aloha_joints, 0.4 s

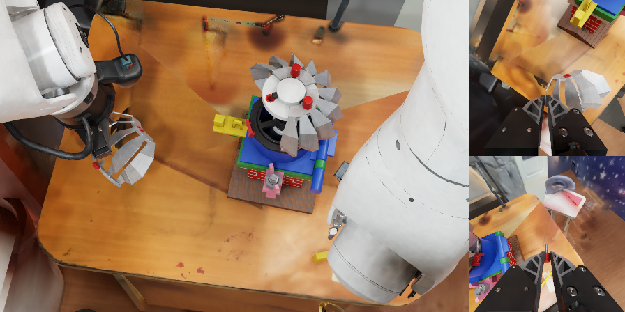R joints 26 -102 -80 -119 -124 -38 7, 363 -183 148, 47 -26 -84, -61 -78 -10, 10. L joints -15 -66 64 -83 -84 22 -12, 488 188 137, 21 -9 -97, -92 -36 -17, 1. Camera 95 19 924, 39 -1 -92, -2 -100 0
[-0.269, -1.155, 1.111, -1.444, -1.467, 0.392, -0.215, 0.02, 0.457, -1.774, -1.402, -2.070, -2.156, -0.657, 0.122, 0.12]

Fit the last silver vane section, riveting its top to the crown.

[-0.306, -1.108, 1.106, -1.497, -1.451, 0.339, -0.203, 0.00, 0.563, -1.727, -1.377, -2.103, -2.193, -0.576, 0.055, 0.00]
